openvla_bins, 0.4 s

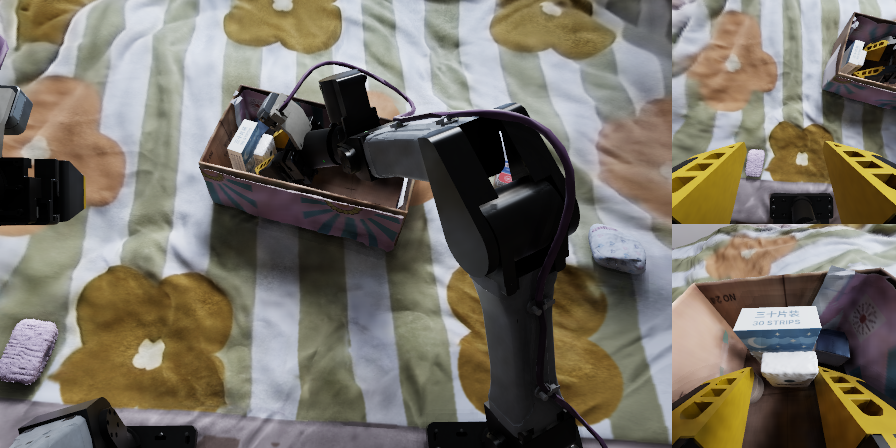R -110 -112 763, -85 3 53, 29 -81 51, 57. L -329 -34 501, -3 -2 100, 100 0 3, 74. Camera 704, 3 -45 -89

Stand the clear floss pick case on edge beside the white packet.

165 117 89 118 172 127 157 128 128 128 128 128 128 199
